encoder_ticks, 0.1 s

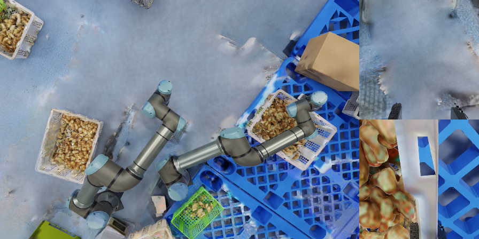R joints 7 -13 19 -109 -114 63, 137 -1194 303, -38 -24 -89, 53 -85 1, 16. L joints 33 -32 41 -71 -99 3, 458 -298 345, -38 32 -87, 81 56 -15, 48. Camera 549 -442 1749, -13 3 -99, -34 -94 1
2128,1900,2266,813,750,2766,16,2422,1687,2520,1235,917,2083,48

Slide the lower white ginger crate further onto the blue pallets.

2131,1909,2239,821,749,2770,0,2422,1687,2520,1235,917,2083,48
